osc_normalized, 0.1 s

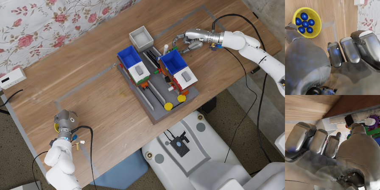R 590 -174 121, 4 74 -67, -100 5 0, 35, tips -63 -139 237, -59 -183 237, -29 -143 139, -8 -143 134, 11 -149 126. L 605 496 94, 47 52 -72, 74 -67 0, 92, tips -78 116 219, -80 227 219, -33 153 124, -12 156 120, 8 161 112. Camera 275 271 1205, 20 -14 -97, -58 -81 0

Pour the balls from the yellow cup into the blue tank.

[0.000, 0.000, 0.000, 0.000, 0.000, 0.000, 0.22, 0.000, 0.000, 0.000, 0.000, 0.000, 0.000, 0.000, 0.000, 0.000, 0.000, 0.000, 0.000, 0.000, 0.000, 0.000, 0.000, 0.021, -0.014, 0.003, -0.004, 0.003, -1.00, 0.000, 0.000, 0.000, 0.000, 0.000, 0.000, 0.000, 0.000, 0.000, 0.000, 0.000, 0.000, 0.000, 0.000, 0.000]
